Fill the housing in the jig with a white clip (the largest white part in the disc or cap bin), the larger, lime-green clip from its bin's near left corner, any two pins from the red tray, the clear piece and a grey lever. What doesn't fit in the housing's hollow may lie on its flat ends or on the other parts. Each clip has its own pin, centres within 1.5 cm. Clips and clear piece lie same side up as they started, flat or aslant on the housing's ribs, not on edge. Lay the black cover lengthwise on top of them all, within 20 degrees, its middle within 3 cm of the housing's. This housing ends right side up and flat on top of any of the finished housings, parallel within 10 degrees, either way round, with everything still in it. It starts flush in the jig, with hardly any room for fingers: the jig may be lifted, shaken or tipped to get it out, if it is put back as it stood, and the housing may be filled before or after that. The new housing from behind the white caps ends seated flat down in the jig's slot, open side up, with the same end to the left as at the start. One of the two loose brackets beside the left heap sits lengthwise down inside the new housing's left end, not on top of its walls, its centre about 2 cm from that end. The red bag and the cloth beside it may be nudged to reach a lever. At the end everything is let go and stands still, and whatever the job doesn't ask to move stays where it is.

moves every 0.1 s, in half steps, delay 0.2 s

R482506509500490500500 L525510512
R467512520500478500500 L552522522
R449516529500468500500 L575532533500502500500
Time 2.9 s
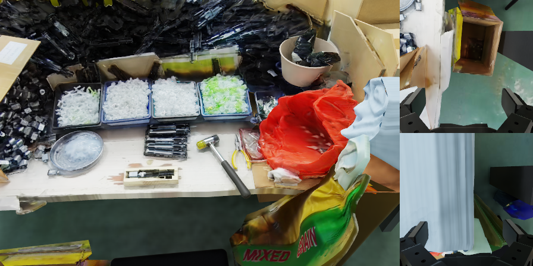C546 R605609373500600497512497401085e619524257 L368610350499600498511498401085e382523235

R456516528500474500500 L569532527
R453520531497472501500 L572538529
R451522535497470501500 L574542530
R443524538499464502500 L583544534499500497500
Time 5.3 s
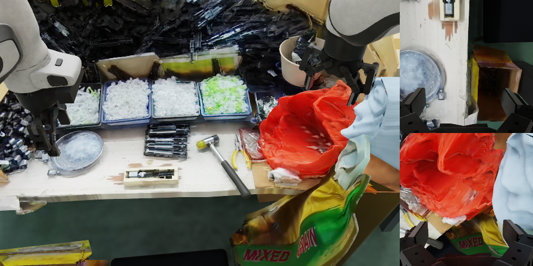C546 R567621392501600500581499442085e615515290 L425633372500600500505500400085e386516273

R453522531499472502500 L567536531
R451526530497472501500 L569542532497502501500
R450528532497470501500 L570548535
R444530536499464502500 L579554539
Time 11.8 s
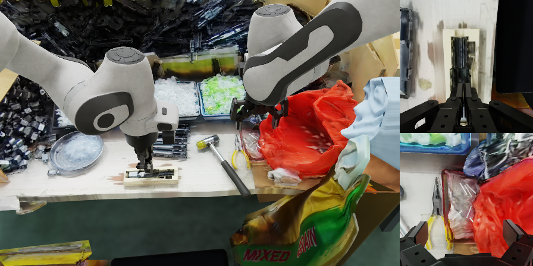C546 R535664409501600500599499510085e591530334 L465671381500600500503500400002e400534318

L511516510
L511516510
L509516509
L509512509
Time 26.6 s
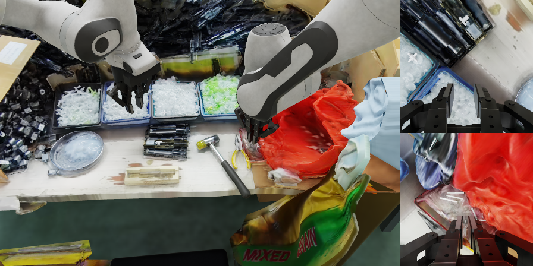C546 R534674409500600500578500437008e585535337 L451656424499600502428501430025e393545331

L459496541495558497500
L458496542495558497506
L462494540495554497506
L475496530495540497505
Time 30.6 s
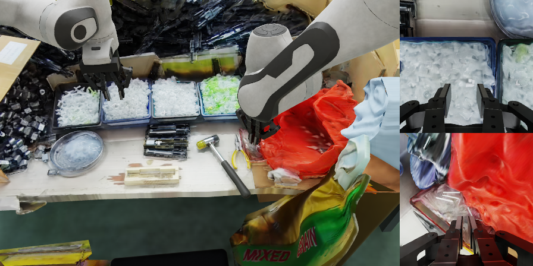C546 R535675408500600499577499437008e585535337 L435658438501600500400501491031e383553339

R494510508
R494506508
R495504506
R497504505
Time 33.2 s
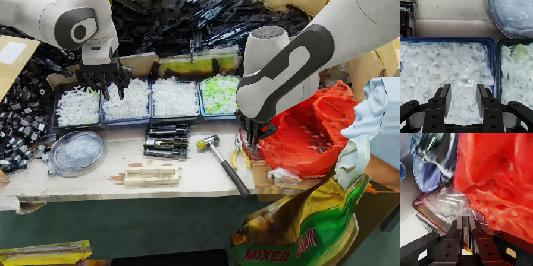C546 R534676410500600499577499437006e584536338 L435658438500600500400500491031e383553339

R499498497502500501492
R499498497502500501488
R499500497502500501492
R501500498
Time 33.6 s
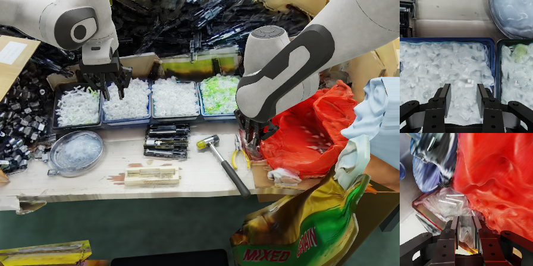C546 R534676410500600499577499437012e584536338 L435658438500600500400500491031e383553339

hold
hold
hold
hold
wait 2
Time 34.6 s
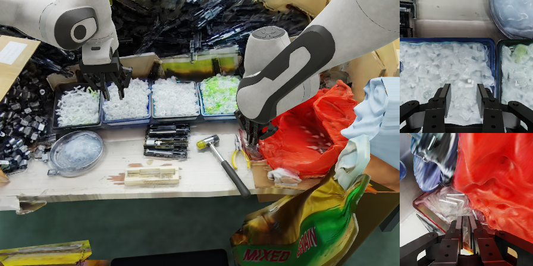C546 R534676410500600500577500437007e584536338 L435658438501600500400501491031e383553339

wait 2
R501492498
R501488498
R501478498
R501470498
R501452498498500499533
R500436496498500499533
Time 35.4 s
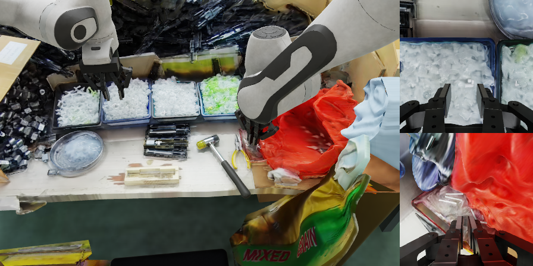C546 R534675409500600500577501437007e585535338 L435658438501600500400501490031e383553339

R501446494498500499529
R501462494498500499520
R502480492497500497512
R502492492
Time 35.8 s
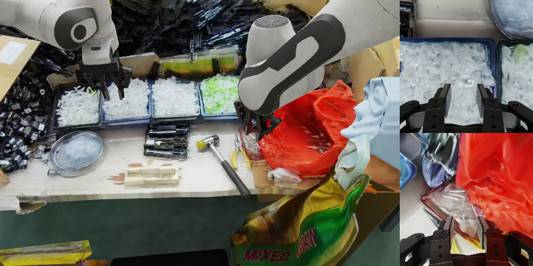C546 R534670410499600501577501437028e586533335 L435658438501600500400501490031e383553339

R501498494
R501498498
R500496500
R499496502
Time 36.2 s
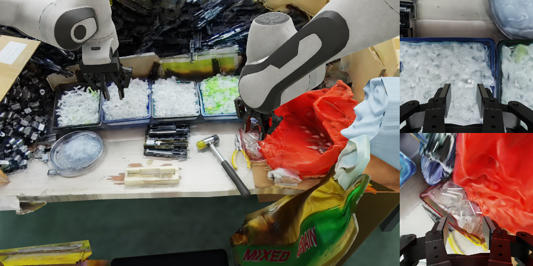C546 R534668409500600500577501436040e587532334 L435658438501600500400501490031e383553339

R497494505
R497496505
R499498506
R500500504
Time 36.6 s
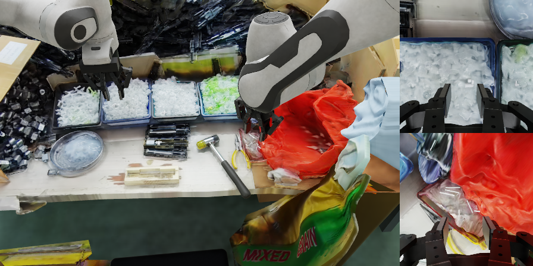C546 R534667408500600500577500436040e587532333 L435658438501600500400501490031e383553339

hold
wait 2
R502502501502484501500
R502502501504466502500
R503502499505452503489
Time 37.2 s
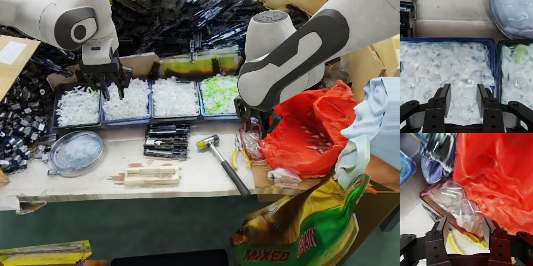C546 R534667409501600500578499437040e587531333 L435658438501600500400501490031e383553339

R501502498506444505489
R502502496508442506493
R504502495508440506500
R507500494508440506500
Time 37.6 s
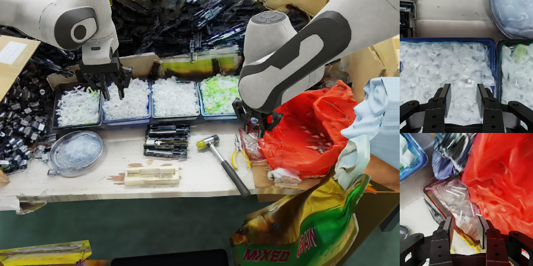C546 R534667409501600502589500454029e588531334 L435658438501600500400501490031e383553339

R508498493508438506500
R508496493510438507492
R506496492510438507492
R507496490510440507495
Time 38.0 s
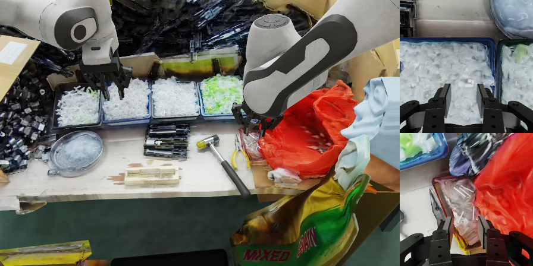C546 R534668409500600505598501481028e589531334 L435658438501600500400501490031e383553339

R507496490510440507500
R507496490508440506500
R509496491508438506500
R508494493510438507492
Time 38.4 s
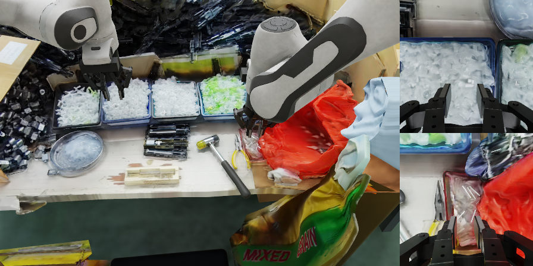C546 R534668409497600507600503506021e591531334 L435658438501600500400501490031e383553339

R508494493510438507492
R508496493510440507495
R507496490511440505500
R506496492511440505500
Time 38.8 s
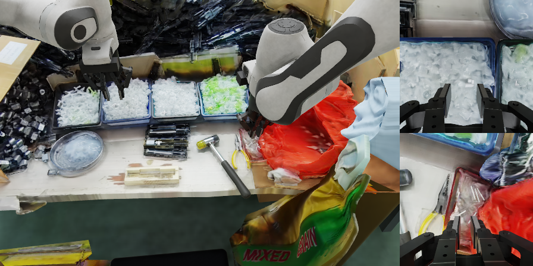C546 R535667408492599509593504538013e594530335 L435658438501600500400501490031e383553339

R506496492511438505500
R506496492511438505494
R507496494510438507494
R507498494510440507500
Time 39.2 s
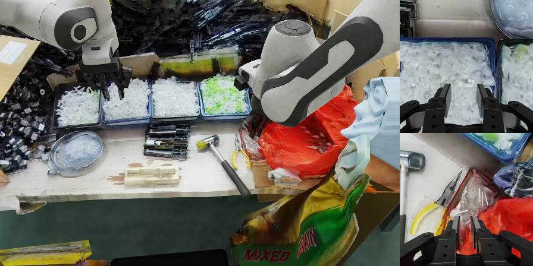C546 R535667408489599509580503559014e596530336 L435658438501600500400501490031e383553339

R507500494510440507500
R507512494510452507500
R504524495508464506500
R504530495506474505500
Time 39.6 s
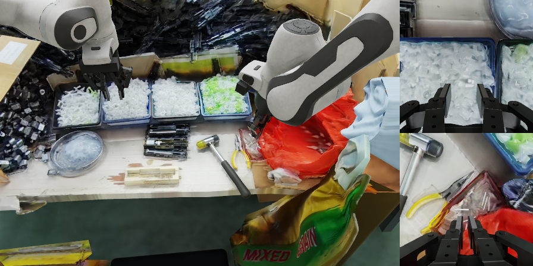C546 R536667407485599509558501582008e600530337 L435658438501600500400501490031e383553339

R500532496504482506500
R499530497504486506500
R498528499504490506500
R498528499504492506500
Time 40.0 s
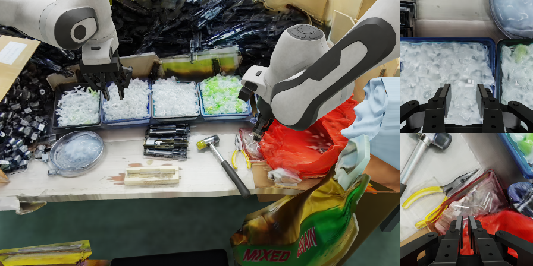C546 R537670407484598509548500588008e601531339 L435658438501600500400501490031e383553339

R500528500502494505500
R502522501503496503500
R501516503505496504500
R498510504505496504500
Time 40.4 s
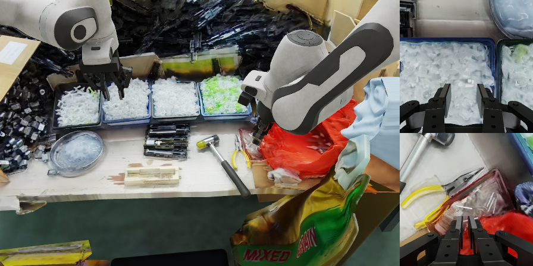C546 R537673406484598508547501588008e601532341 L435658438501600500400501490031e383553339

R497508503505496504500
R497508501505496504500
R497508501505496504500
R498508499
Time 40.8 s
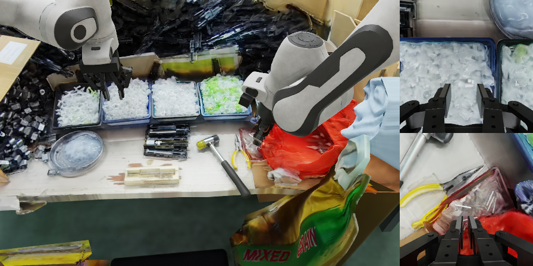C546 R537673406483598508547500589008e601533341 L435658438501600500400501490031e383553339

R501506498
hold
hold
hold
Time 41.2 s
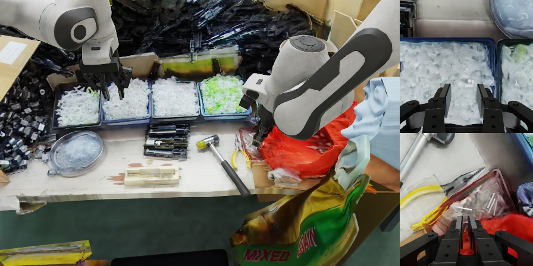C546 R537674406482598510545500589008e601533342 L435658438501600500400501490031e383553339

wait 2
R500500500
R499500502
R499502502
R499504502
R499506502
R499508502
R497508501
R497508501
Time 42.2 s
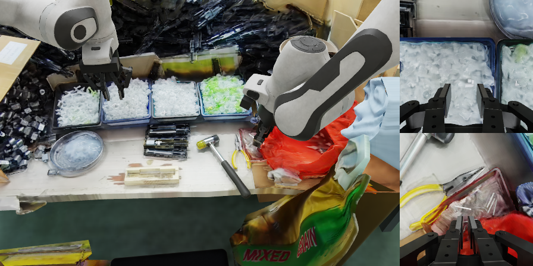C546 R537675406482598510545499589008e601533342 L435658438501600500400501490031e383553339

R497510501
R497510501
R497510501
R497508501
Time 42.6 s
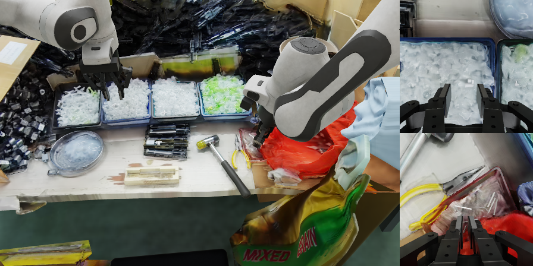C546 R538675406482598510545500589008e601533343 L435658438501600500400501490031e383553339

R497508501
R497508501
R497508503
R497506503
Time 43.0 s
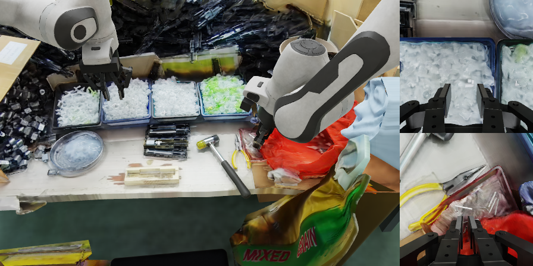C546 R538676406481598510545500589008e600534343 L435658438501600500400501490031e383553339

R497504503
R497504503
R497504503
R497504503
R497504503
R497504503
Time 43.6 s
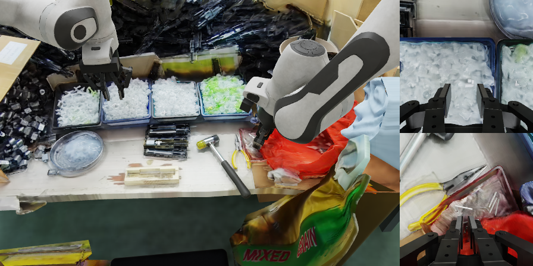C546 R538676406482598510544499590008e600534343 L435658438501600500400501490031e383553339

R497504501
R497504501
R499504502
R500504500
R500504500
R501504498
